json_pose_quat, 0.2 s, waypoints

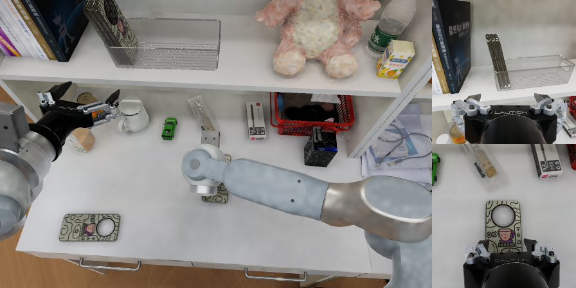R 541 9 44, 33 -6 -94, -2 -100 6, 67. L 550 255 429, 92 -10 -37, -11 -99 -1, 101. Camera 170 -18 922, 48 4 -88, 8 -100 0
{"right": {"position": [0.541, 0.009, 0.044], "rotation": [0.032, 0.986, -0.002, 0.166], "gripper": 0.067}, "left": {"position": [0.550, 0.255, 0.429], "rotation": [0.030, 0.826, -0.049, 0.560], "gripper": 0.101}}

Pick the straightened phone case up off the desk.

{"right": {"position": [0.521, 0.009, 0.047], "rotation": [0.019, 0.984, 0.000, 0.175], "gripper": 0.101}, "left": {"rotation": [0.030, 0.826, -0.049, 0.561]}}
